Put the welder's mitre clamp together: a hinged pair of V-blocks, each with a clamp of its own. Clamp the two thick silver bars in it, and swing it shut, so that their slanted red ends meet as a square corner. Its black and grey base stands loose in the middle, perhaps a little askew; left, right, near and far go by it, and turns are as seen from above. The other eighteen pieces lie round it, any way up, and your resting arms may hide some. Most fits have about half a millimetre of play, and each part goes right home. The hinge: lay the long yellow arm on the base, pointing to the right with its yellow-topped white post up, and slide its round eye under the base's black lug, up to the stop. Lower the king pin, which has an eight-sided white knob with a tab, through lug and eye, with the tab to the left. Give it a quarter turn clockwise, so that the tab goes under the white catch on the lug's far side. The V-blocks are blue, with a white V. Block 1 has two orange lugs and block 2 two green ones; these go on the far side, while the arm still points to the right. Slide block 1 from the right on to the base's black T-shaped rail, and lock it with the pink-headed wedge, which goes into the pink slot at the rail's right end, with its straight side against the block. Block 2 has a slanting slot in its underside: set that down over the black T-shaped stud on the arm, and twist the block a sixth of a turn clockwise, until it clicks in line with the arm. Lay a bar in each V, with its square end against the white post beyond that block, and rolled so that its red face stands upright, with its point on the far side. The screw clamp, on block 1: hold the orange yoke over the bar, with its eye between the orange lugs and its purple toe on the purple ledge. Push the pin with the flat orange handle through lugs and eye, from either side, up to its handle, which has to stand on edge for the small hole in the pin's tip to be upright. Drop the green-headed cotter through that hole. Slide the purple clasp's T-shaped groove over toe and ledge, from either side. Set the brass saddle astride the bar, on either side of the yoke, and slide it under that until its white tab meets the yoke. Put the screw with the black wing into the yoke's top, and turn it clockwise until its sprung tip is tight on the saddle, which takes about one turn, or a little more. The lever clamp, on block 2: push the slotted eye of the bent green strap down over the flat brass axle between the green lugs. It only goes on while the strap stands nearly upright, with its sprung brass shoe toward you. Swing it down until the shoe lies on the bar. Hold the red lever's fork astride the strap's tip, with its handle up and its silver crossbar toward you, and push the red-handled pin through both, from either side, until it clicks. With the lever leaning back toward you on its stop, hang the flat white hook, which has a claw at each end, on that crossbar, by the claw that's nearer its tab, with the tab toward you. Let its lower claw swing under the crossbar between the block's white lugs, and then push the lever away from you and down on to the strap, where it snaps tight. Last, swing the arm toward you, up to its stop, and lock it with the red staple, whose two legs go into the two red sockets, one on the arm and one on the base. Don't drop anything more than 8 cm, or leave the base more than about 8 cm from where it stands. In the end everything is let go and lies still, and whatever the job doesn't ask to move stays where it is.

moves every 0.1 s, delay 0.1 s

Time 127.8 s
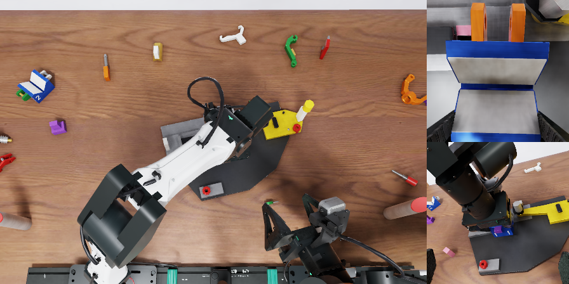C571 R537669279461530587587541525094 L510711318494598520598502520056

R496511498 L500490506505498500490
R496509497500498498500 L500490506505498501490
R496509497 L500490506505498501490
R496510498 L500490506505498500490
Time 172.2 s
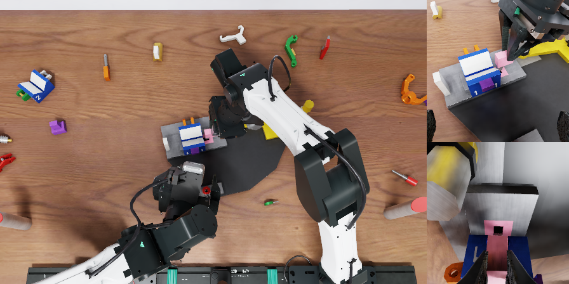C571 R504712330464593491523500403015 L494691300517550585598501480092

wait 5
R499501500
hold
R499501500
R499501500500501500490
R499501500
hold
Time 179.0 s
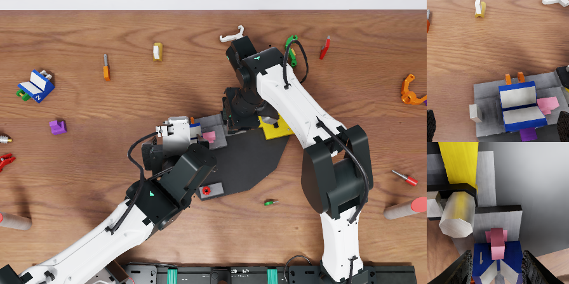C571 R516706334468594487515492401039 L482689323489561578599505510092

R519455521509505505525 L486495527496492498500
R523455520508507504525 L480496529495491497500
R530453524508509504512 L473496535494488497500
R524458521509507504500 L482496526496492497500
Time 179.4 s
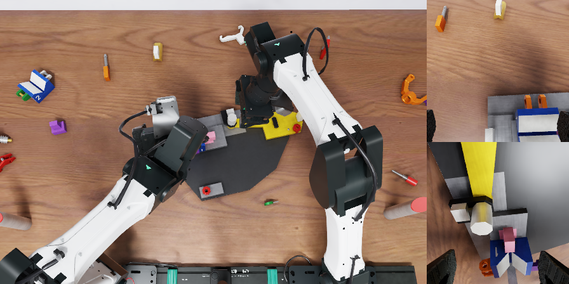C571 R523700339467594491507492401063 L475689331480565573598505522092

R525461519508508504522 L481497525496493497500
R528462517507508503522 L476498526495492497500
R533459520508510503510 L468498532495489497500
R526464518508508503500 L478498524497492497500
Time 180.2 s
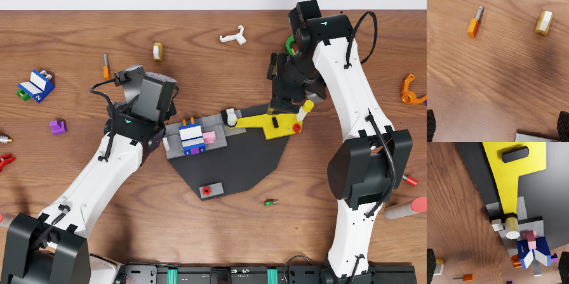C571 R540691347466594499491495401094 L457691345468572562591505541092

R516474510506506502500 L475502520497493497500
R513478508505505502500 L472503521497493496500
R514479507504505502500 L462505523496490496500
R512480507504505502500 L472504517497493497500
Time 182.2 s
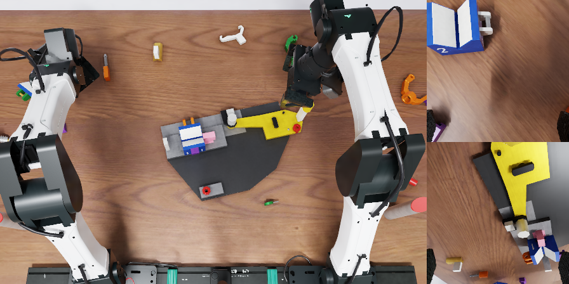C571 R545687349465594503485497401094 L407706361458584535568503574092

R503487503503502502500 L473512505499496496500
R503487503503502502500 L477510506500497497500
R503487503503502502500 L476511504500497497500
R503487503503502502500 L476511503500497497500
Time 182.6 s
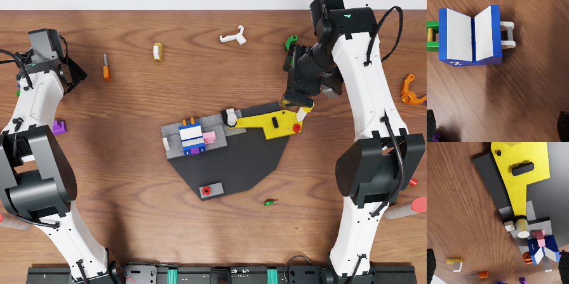C571 R545687349465594503485497401094 L400710361459585532564503577092

R503487503503502502500 L479509504500497497500
R503487503503502502500 L484505506501498498500
R503487503503502502500 L486504506
R503487503503502502500 L487505504501498498500
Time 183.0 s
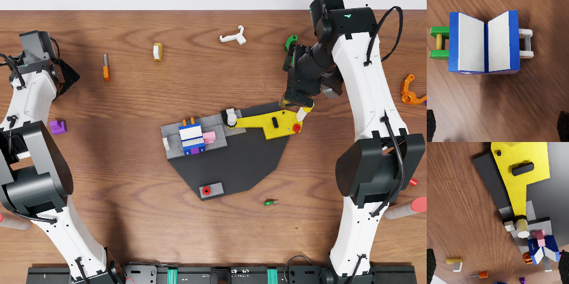C571 R545687349465594503485497401094 L396712361459586530563503578092

R503487503503502502500 L485505504501498498500
R501488503503501502500 L484506504501498498500
R499490501 L484506505501498498500
R498492500 L487504505
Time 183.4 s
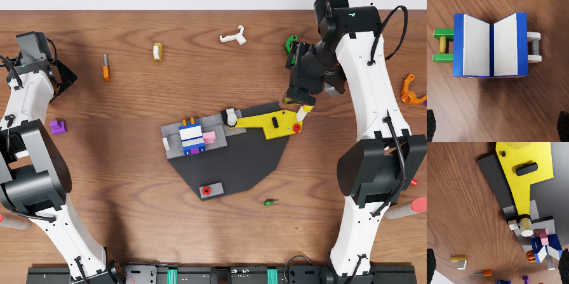C571 R546686351465593505483499401094 L394713361459586529561502579092

R499492500 L489503505
R499492500 L491501505
R499492500 L492501505
R499493499 L492501505
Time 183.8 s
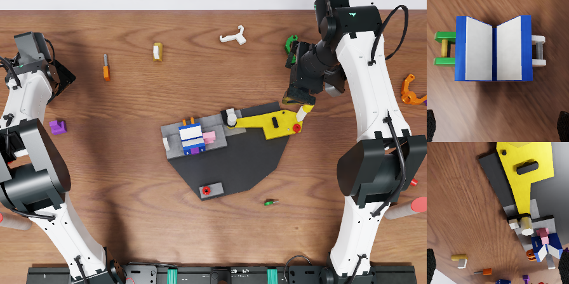C571 R546686351465593505483499401094 L393714361459586529561502579092

R499494499 L492502504
R499494499 L492502504
R499494499 L492502504
R499494499 L492502504
R499494499 L492502504
R499494499 L492502504
R499494499 L492502504
R499494499 L493502503
R499494499 L496501502
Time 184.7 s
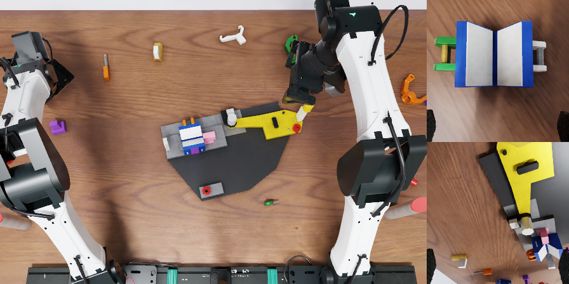C571 R546686351465593505483499401094 L392714362459587529560501580092

R499494499
R500494499
R500494499
R500495500
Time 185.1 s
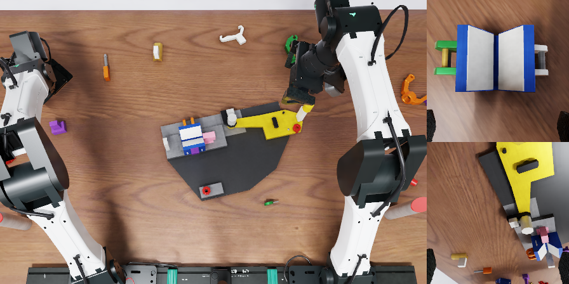C571 R546685351464593505483499401094 L391714362460587530561501580092

R500495500
R500495500
R500495499
R500495499
R500495499
R500495499
R500495499
R500496500
R500497500
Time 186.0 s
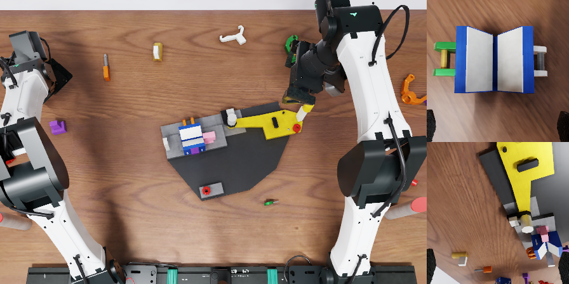C571 R546684351464593506483500401094 L391714362460587530561501580092

hold
hold
hold
hold
L498504500
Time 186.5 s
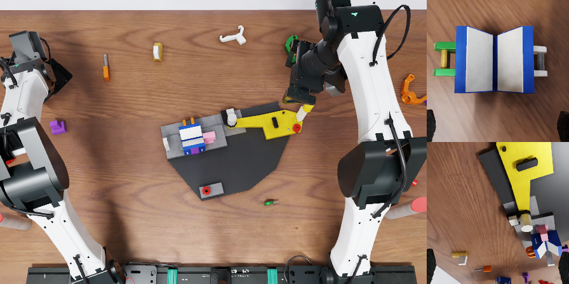C571 R546684350464593506483500401094 L391714362460587530561501580092

L496508501
L494511503
L494512505
L494511506
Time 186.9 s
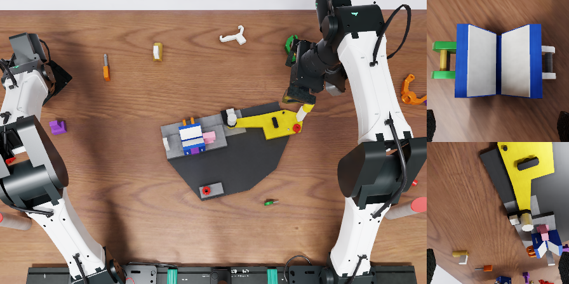C571 R546684351464593506483500401094 L390717362460587529560501580092

L495510506
L496506505
L497505505
L496504505
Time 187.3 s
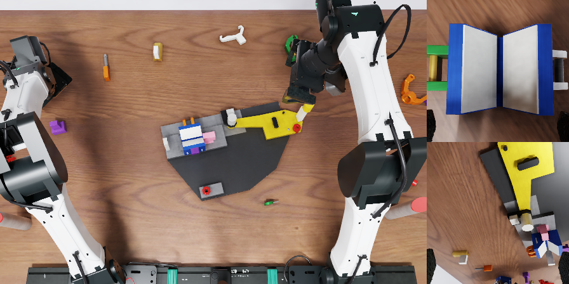C571 R546684351464593506483500401094 L388721363460587528560502580092

L496505506
L497505504
L497505504
L498504504
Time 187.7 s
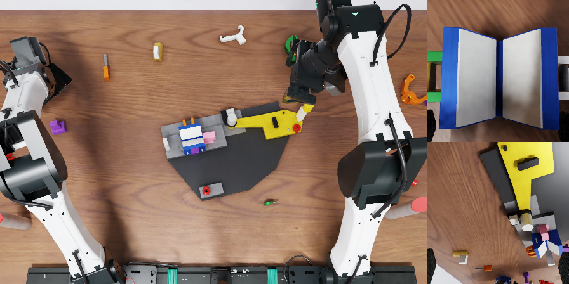C571 R546684351464593506483500401094 L388723364460587529560502580092

L498502504
L498501503
L499500503
L499499503
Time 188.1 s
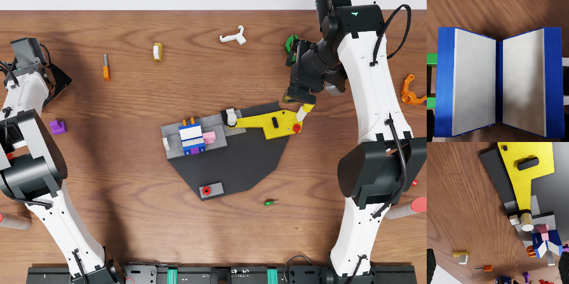C571 R546684351464593506483500401094 L387723364460587529560501580092

L500499503
L500499503
L499499503
L500500503
L500500502
L500500502
L500500502
L500500502
L500500502
L500500502
L500500502
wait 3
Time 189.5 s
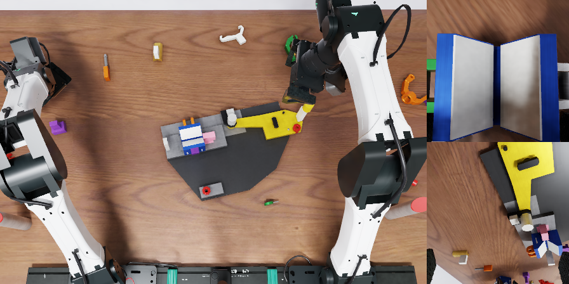C571 R546684351464593506483500401094 L387723365460587530561501580092

hold
L501501500499500500460
L500501499499500500460
L500501500499500500460
L500501500499499500460
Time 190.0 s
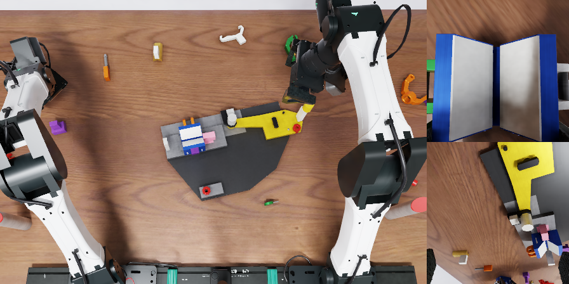C571 R546684351464593506483500401094 L387723365460587530561501580064

L500500500499500500460
L501500499499500500460
R508501501500502499500 L501492499
R515501503500504499500 L501484499
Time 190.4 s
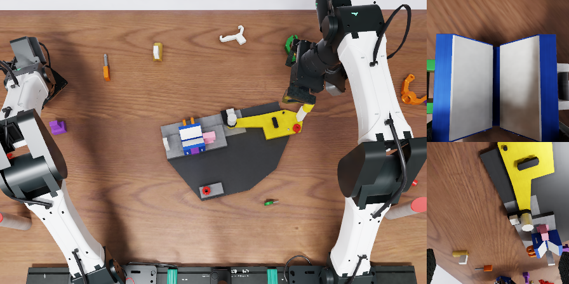C571 R546684351464593506483500401094 L387723365460587530561501580064

R527501505500507499500 L503470499
R537501506500510499500 L504457502501500500490
R541501505500511499500 L517454505503502498490
R542502503499511499500 L528451510506504497490
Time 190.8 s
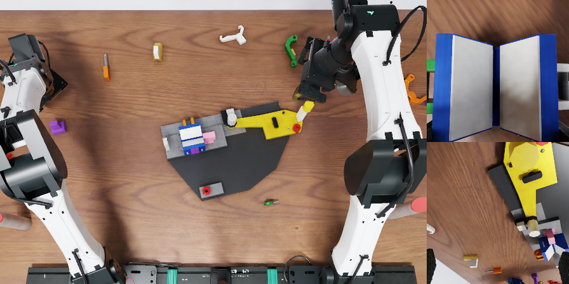C571 R556684353465593510474500404094 L389722362464591523561504579064

R541502502499510499500 L537448513508506496490
R528502500499507499500 L534449515509505497490
R529502500499507499500 L537446517511505498490
R532502499500508499500 L538444514511505498490
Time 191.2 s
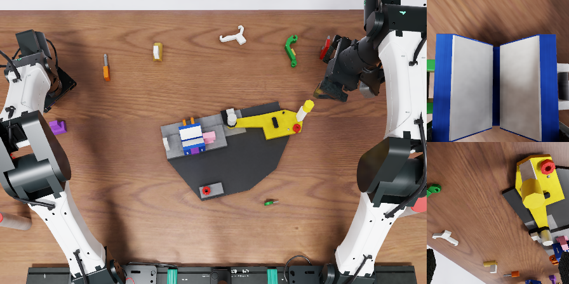C571 R567684354466593513464500407094 L399720362473594522566502575064

R540502499500510499500 L542442511510505497490
R532503497499508500500 L534447510510504498490
R531503496499508500500 L537451508509504498490
R532503495499508500500 L539454505508504498490
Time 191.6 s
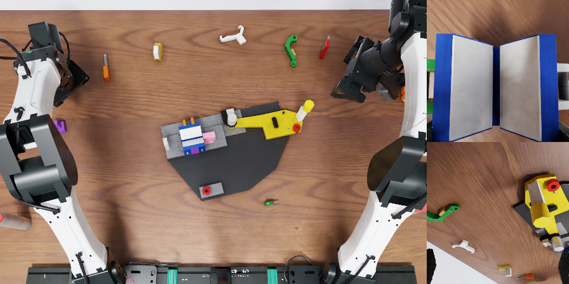C571 R579683354467593517455500411094 L410714363479594525571497571064

R538503493499510500500 L545453502507505498490
R531503494499508500500 L537455503507504498490
R530503492499508500500 L538457501507504498490
R531503491499508500500 L539459499506505499490
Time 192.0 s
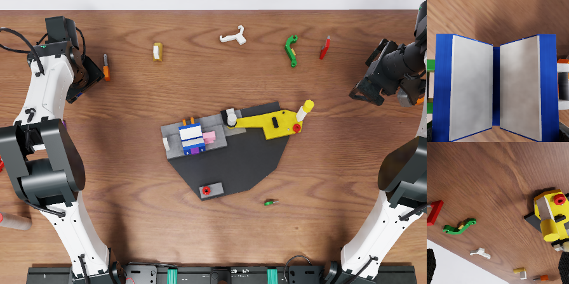C571 R590683352469593520446500416094 L422710363484595525575495566064

R537503489499510500500 L544457499506506499490
R529504491499508500500 L538459499507505499490
R525504490498507500500 L539459499508505499490
R523504490498506500500 L539460496507505500490
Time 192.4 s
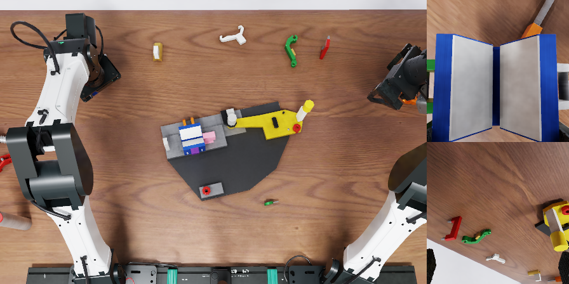C571 R601683350471593523438500422094 L433707363488596526580494560064

R526504489499507500500 L544461493506506500490
R522504491499506500500 L537465493505505500490
R516504491498505500500 L537466492505505501490
R511504493498503500500 L537466491505506501490
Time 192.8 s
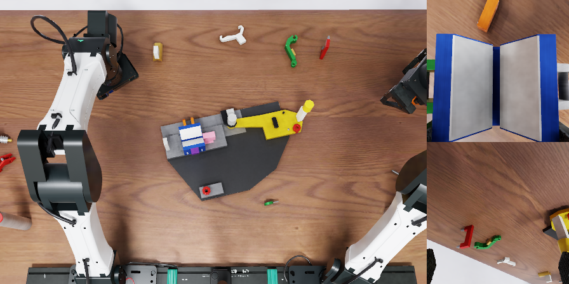C571 R609683348473593525433500426094 L445705361491596526584494554064

R511504493498503500500 L542464491506507501490
R511504494499503500500 L534464493507505501490
R507504495 L535464492507505502490
R503504496 L536466490507506503490
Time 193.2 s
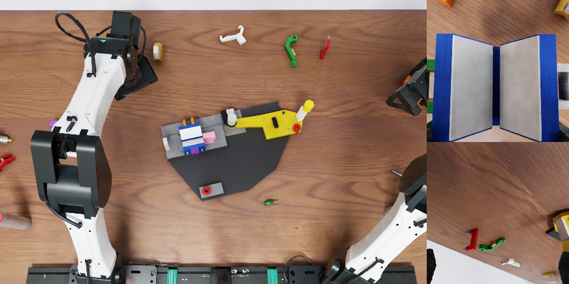C571 R612683347474593526431500428094 L457703360493596526589494546064

R500504496 L540465489507507503490
R500504497 L533466491508506503490
R500504497 L532466490508506503490
R500504497 L532467490509506504490
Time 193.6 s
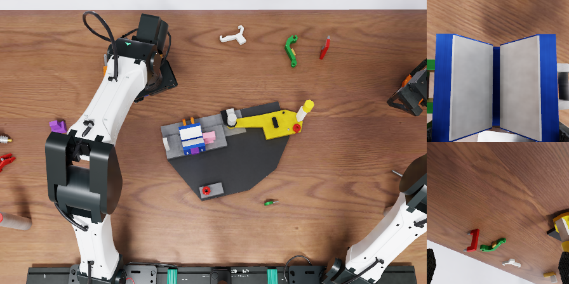C571 R612683347474593526431500428094 L470702357494596527593495537064

R500504497 L537467488509507504490
R500504497 L530468490508506503490
R500504497 L531469489508506503490
R500503497 L532469489509506503490
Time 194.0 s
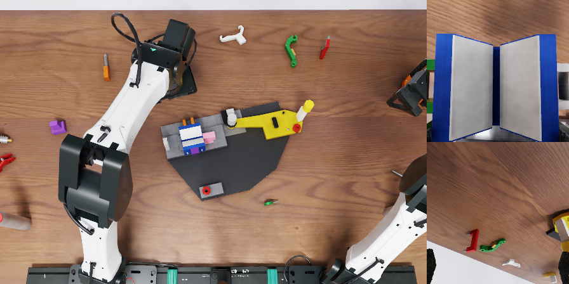C571 R611684346473593525431499428094 L482701354495596529596497527064

R501502498 L536469489510507504490
L530469491510506503490
L531470492511506502490
R501499499 L532470493511507502490
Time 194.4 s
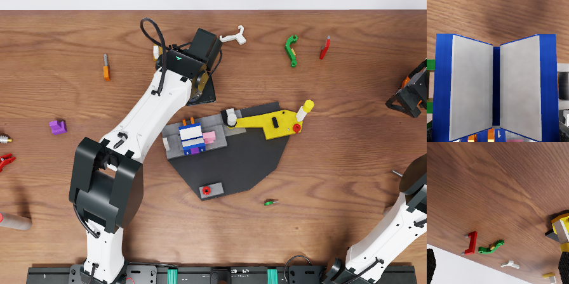C571 R611685346473593524431499428094 L493701350495595531599500517064

R501499499 L536471493512508503490
R501498499 L530472493511506502490
R501498499 L533473494512507501490
R501497499 L534475495512507501490
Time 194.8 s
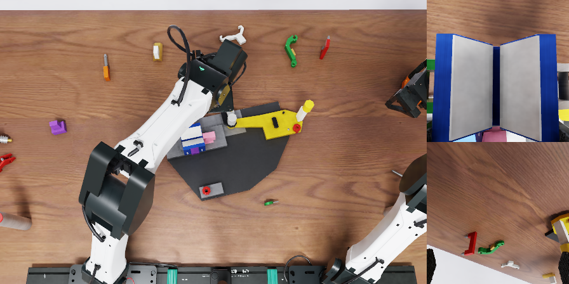C571 R611685346473593524430498428094 L504700346496594535600502507064

R501497499 L538478494512508501490
R501497499 L531479494510507501490
R501497500 L532483494510507501490
R501497500 L534486495510508501490
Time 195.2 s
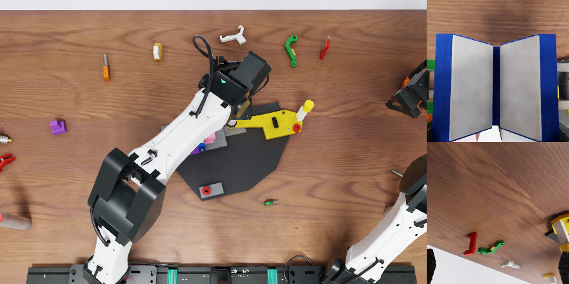C571 R611685346473593524430498428094 L515700343499592539600502497064

R500497500 L539489494510509501490
R501497500 L532489494508508501490
R501497500 L534490494508508500490
R501497500 L536488496509508499490
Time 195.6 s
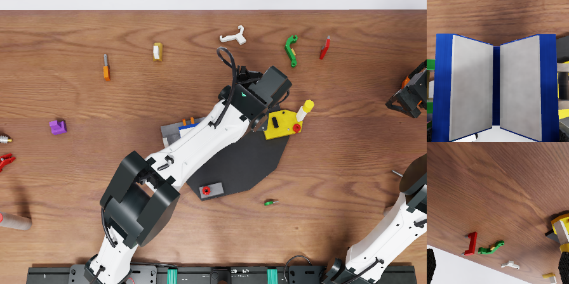C571 R611685346473593524430498428094 L525703339502591541599503488064

R500497500 L541489496510509498490
R501497500 L534488496509508499490
R500497500 L531490496508507498490
R500497500 L527489499507506498490
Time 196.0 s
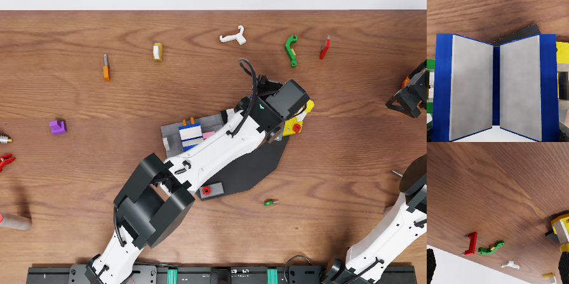C571 R611685346473593524430498428094 L535707336507590543598503478064

R500497500 L526489500507505497490
R500497500 L525489498507505497490
R500497500 L523487498506505497490
R500497500 L519485499506504497490
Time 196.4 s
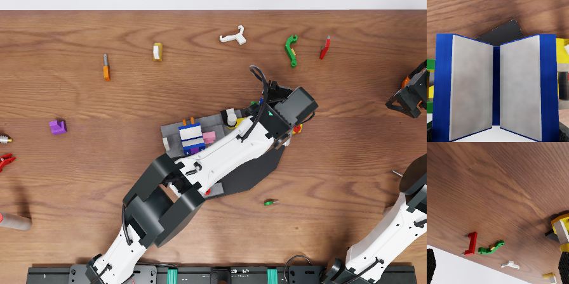C571 R611685346473593524430498428094 L540709335510589544597502474064

R500497500 L515486501506503497490
R500497500 L513487502506502497490
R500497500 L510489501505501498490
R500498500 L509493499504501498490
